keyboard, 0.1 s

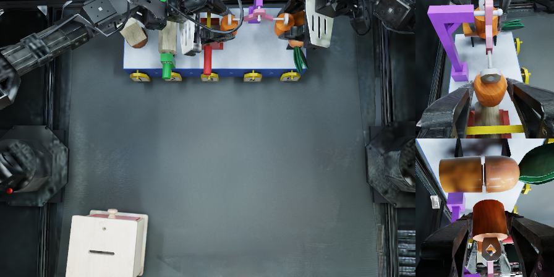R 120 717 300, -47 88 2, -3 0 -100, 38. L 5 716 303, 86 52 1, 1 1 -100, 38. Camera 868, -6 99 8, 100 6 0

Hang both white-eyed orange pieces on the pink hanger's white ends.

R> a1 r1 x11 L> x12
